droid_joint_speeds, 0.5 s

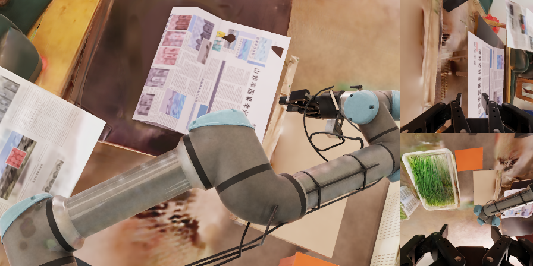R joints 46 -126 111 -95 -69 -42, 380 -329 598, 47 4 -88, -2 100 3, 87. L joints 51 -9 33 -68 -59 -63, 702 54 41, -15 79 -59, -10 58 81, 44. Camera 163 53 1363, 25 13 -96, 46 -89 0

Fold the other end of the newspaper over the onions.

[0.00, 0.00, 0.00, 0.00, 0.00, 0.00, 0.00, 0.04, -0.06, 0.22, -0.17, 0.02, 0.03, 0.50]
